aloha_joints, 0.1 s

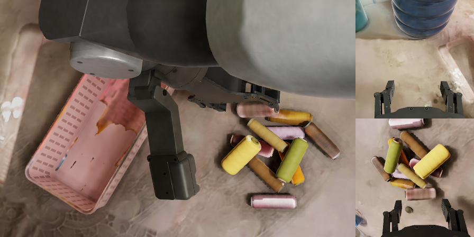R joints 105 6 -129 -97 2 -13 72, 343 -100 56, 4 -36 -93, -11 92 -36, 64. L joints 75 33 -82 -125 -52 33 -53, 257 438 240, 74 -30 -60, -36 -93 1, 72. Camera 187 -178 692, 18 24 -95, 20 -96 -20
[1.301, 0.575, -1.425, -2.183, -0.912, 0.584, -0.924, 1.00, 1.831, 0.097, -2.250, -1.687, 0.035, -0.225, 1.249, 0.88]

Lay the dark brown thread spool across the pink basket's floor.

[1.301, 0.575, -1.425, -2.183, -0.912, 0.584, -0.924, 1.00, 1.817, 0.066, -2.256, -1.659, 0.050, -0.207, 1.274, 0.89]
